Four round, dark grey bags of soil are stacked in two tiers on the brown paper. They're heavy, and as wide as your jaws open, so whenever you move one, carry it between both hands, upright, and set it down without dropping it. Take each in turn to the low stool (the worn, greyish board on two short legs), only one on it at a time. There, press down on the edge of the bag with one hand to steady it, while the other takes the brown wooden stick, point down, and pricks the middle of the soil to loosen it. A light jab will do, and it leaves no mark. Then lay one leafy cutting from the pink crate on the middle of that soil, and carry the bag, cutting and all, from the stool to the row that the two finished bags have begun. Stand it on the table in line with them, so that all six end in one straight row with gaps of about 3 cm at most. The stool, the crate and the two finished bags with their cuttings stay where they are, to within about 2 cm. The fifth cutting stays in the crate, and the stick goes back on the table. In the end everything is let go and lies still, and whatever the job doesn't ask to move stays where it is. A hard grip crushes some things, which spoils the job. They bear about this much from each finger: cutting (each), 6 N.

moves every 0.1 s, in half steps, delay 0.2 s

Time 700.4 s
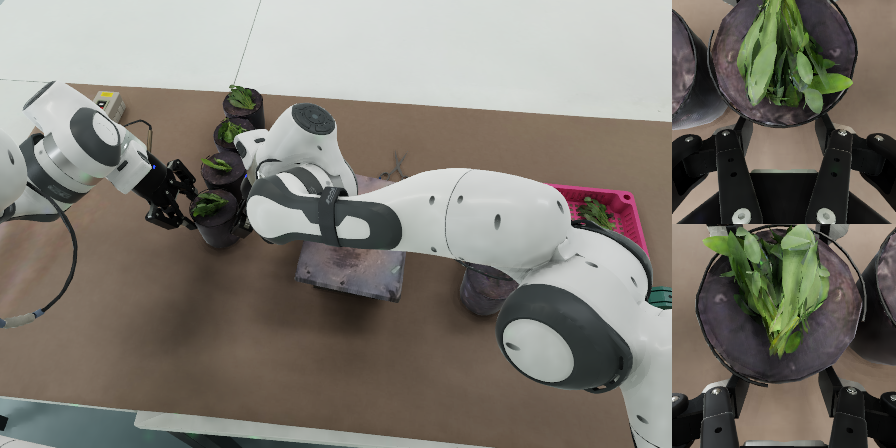C557 R448705385451587506516503599056e564620302 L429703388549587494485501401056e400583290

R521494477 L486506491
R521496473 L482506491
R516496469 L482506493
R510496468 L486506493
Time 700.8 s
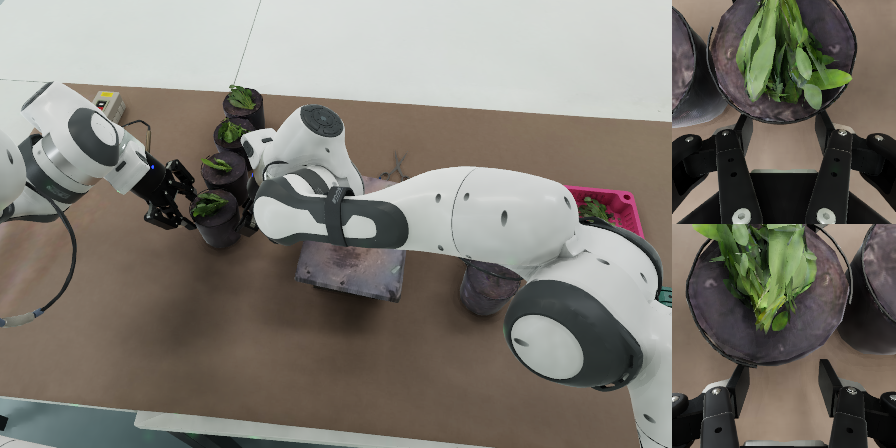C557 R451704386451587507517501599056e566618302 L428703388549587494485501401056e400583290

R504496470 L492506494
R499496472 L494506494
R497496474 L496506494
R499498474 L496506494
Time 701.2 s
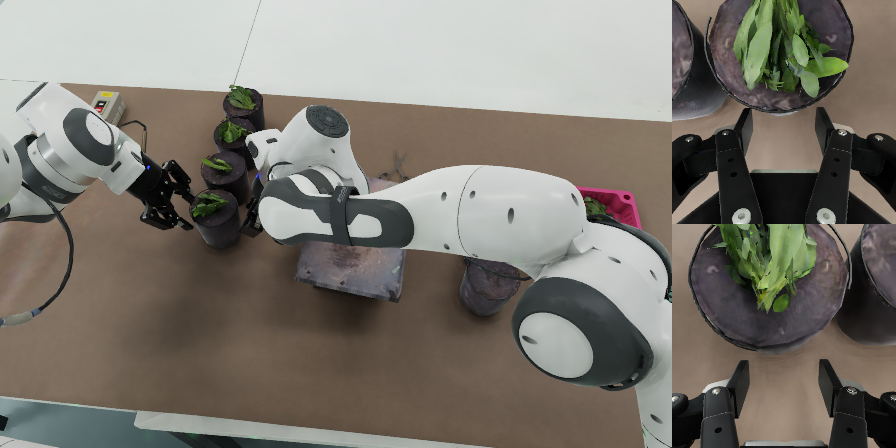C557 R452704386450587507517501599056e567617302 L426703388550587494485501401056e400583290

R501502480 L496506496
R503504486 L498504498
R500504494
R500504502
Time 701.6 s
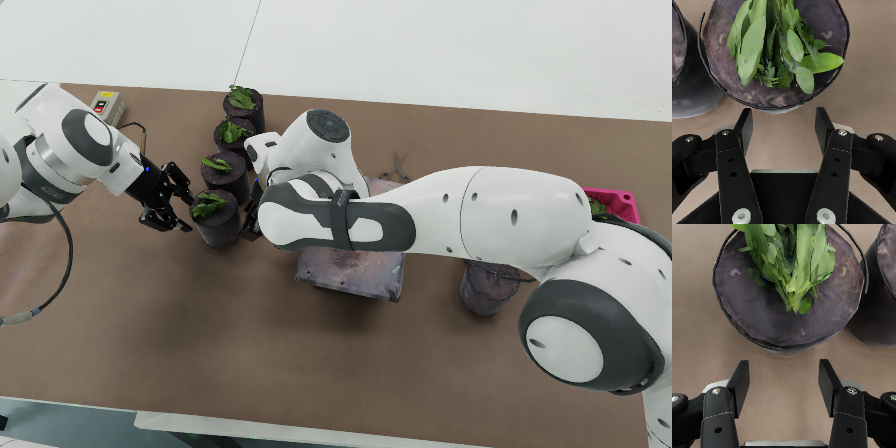C557 R452703382450586507516501599056e567615301 L426704387550586492485500401056e400583291

R498504506
R498502506
R498502506
R498502506
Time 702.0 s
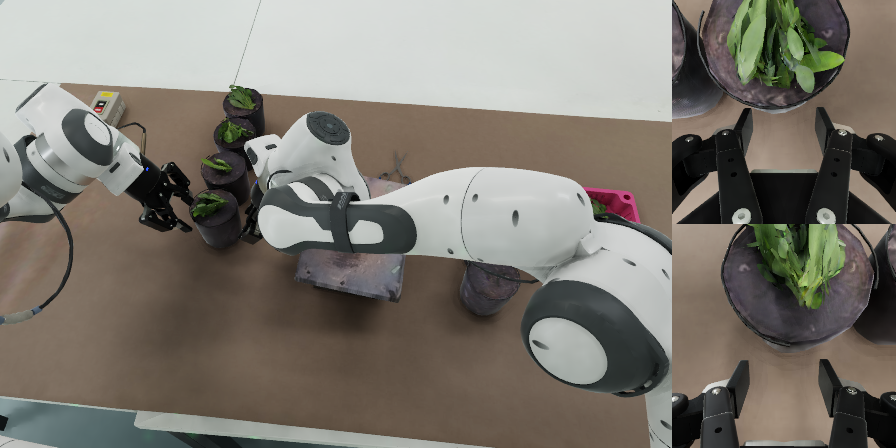C557 R453704382451587507516501599056e568614300 L426704387550586492484500401056e400583291

R496502504
R496502504
R494500504
R496500504
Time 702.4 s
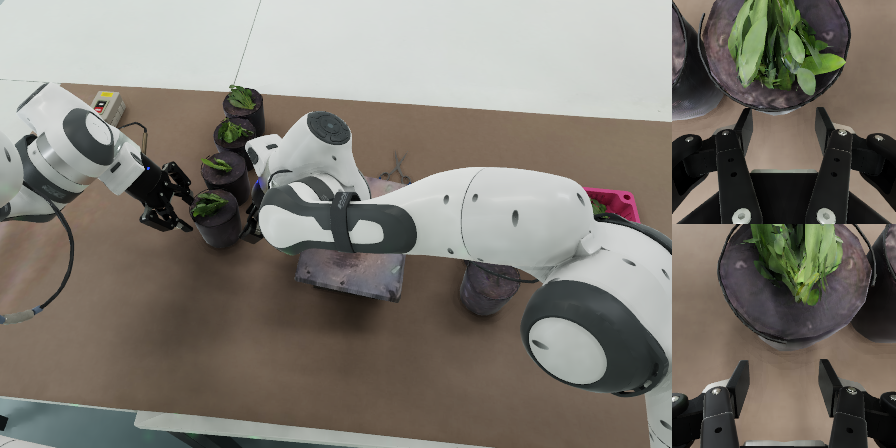C557 R453704382451587507516501599056e567614300 L426704387550586492484500401056e400583291

R496500504
R496500504
R496500504
R498502502
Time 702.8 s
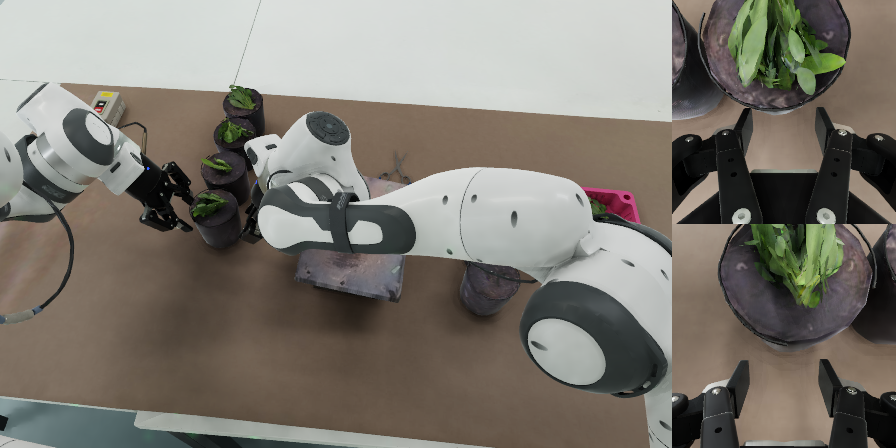C557 R453704382451587508516500599056e567614300 L426704387550586492484500401056e400583291

R498504502
R498504500
hold
hold
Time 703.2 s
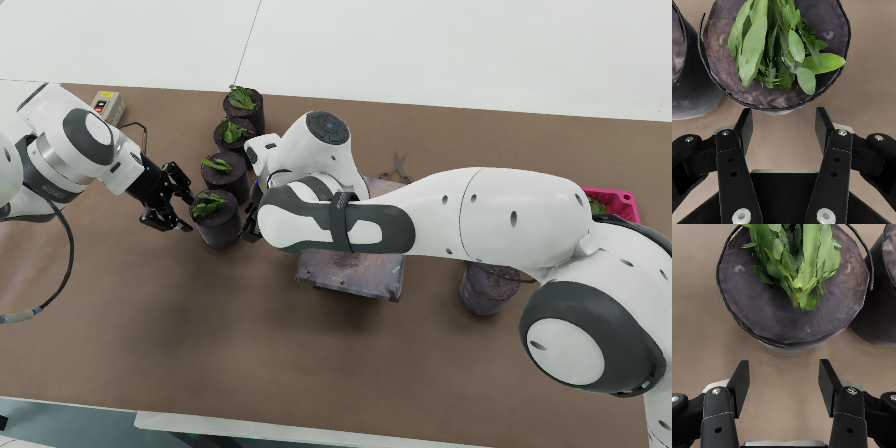C557 R452704382451587508516500599056e567614300 L426704387550586492484500401056e400583291

hold
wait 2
R508476498 L494486502
R516452497 L490470501
R526410493 L482438503
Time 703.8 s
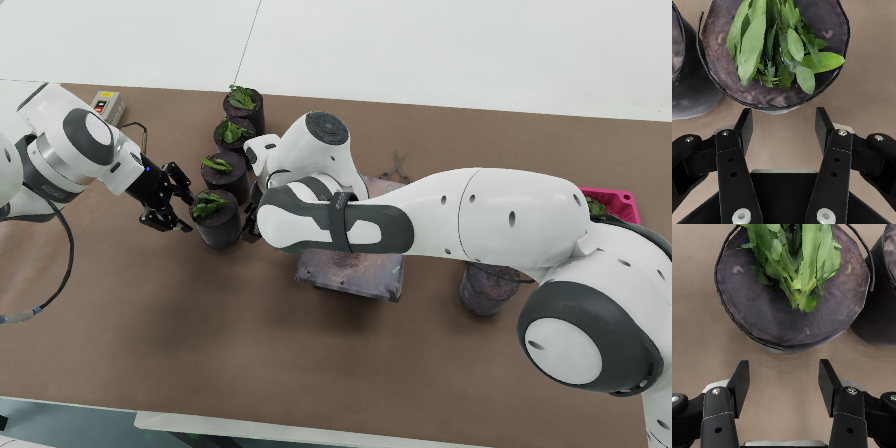C557 R452704383450586508516500599056e567614300 L426704387550586492484500401056e400583291

R537374488 L476412503
R541348482 L478384499
R543336478 L482368493
R562374469 L493374488
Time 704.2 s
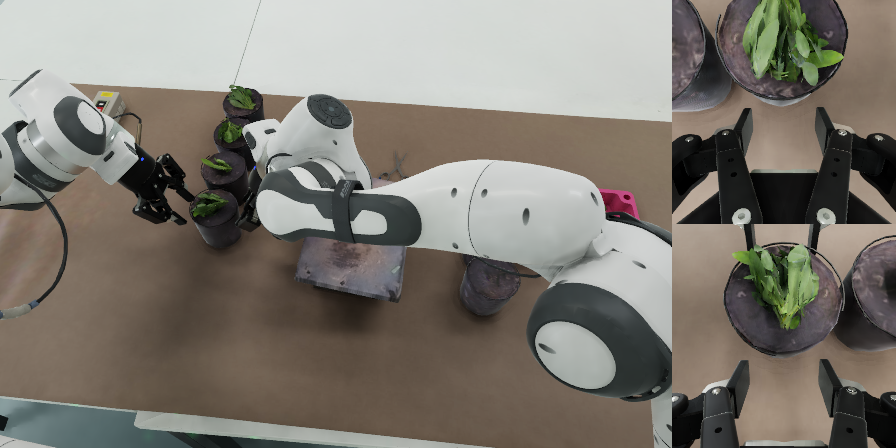C557 R453693384449586509516500599056e569611298 L424698389549587490484498401056e399583290

R578416462 L501388484
R594454457 L509402482
R609486452496502494500 L525426477
R617502446498502494500 L544442472502502500500
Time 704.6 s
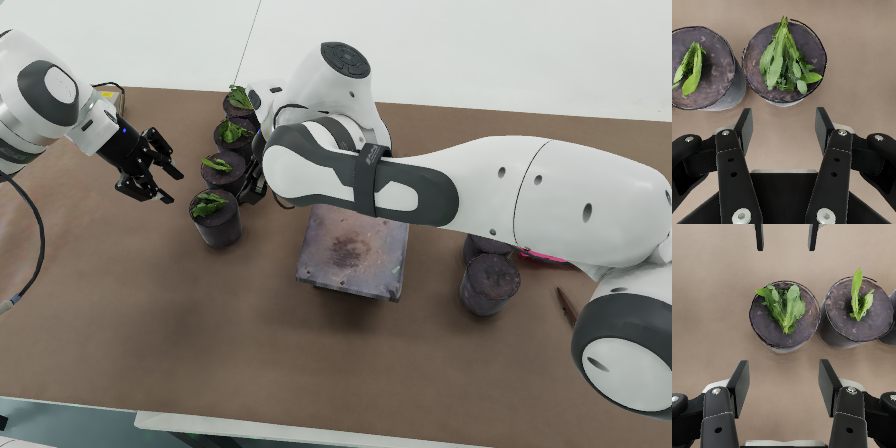C557 R460671382448585508516500599056e575600291 L423680389549587491484499401056e397581282

R621508440498502494500 L558454467
R599508449 L552466471
R601508449502502494500 L554474467
R601506449504502494500 L558482465
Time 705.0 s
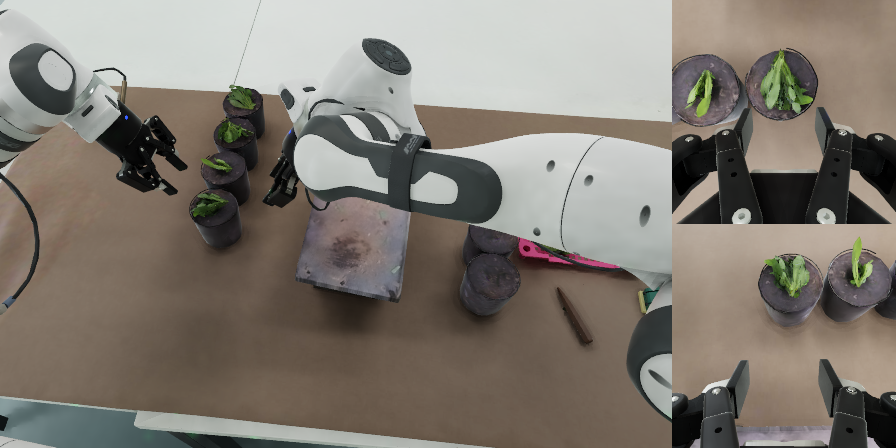C557 R471670379449586507516502599056e581594286 L428674388549587491484498401056e397580279

R609508446504502496500 L566488459
R595508455504502494500 L554492463
R601508453504502494500 L556492463506498498500
R603508451502504494500 L558494463506498496500
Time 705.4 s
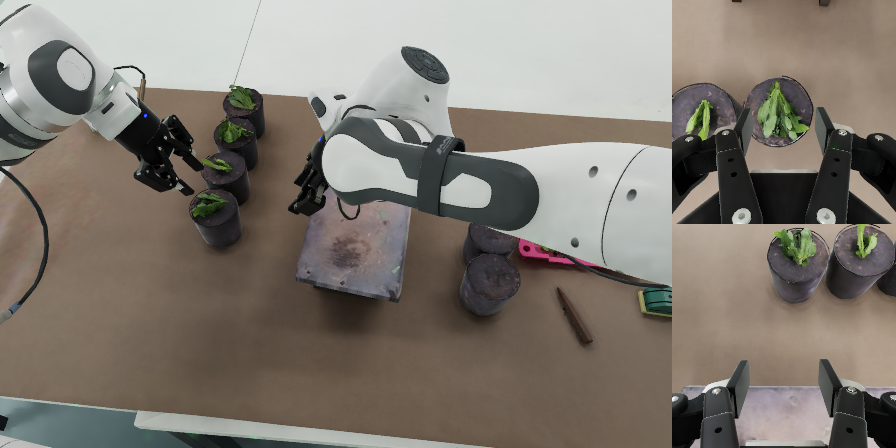C557 R482670374448585506516502599056e586588278 L436672385548587489482497402056e398579277

R611508448502504494500 L566492461506498496500
R595510455502504492500 L556492465506498496500
R599508451502502492500 L560492465506496494500
R603508447500502494500 L564490465506496494500
